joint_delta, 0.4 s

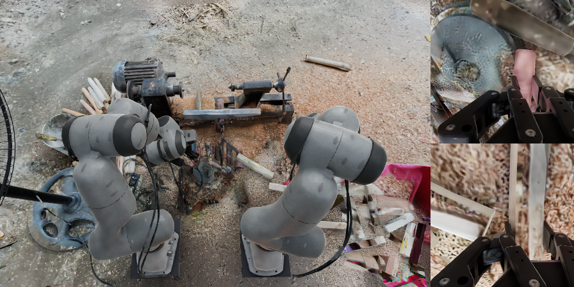R joints -17 19 -13 -148 33 170 -50, 369 -483 92, 9 -2 -100, 17 99 0, 38. L joints 15 32 -27 -146 -21 166 46, 378 85 32, -16 -30 -94, 51 79 -34, 20. Camera -35 -33 1245, 38 0 -92, -1 -100 -1

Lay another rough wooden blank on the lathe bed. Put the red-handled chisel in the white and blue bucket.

R517486480496481489516462 L499484497493497492496480
